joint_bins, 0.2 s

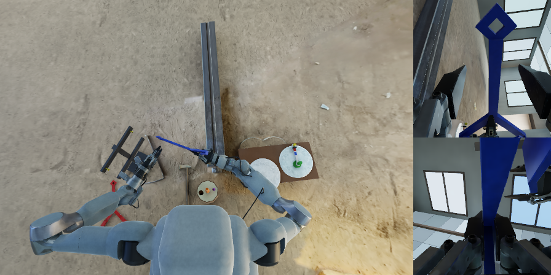R joints -46 51 -21 93 -140 -19 30, 433 72 399, 34 94 9, -94 34 0, 9. L joints 52 -7 39 -109 -148 -11 48, 437 243 412, 85 -53 -2, -3 -9 100, 54. Camera 79 -26 1516, 36 1 -93, 0 -100 -1

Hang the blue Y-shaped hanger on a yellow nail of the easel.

128 128 128 128 128 128 128 0 125 118 126 120 125 105 114 139
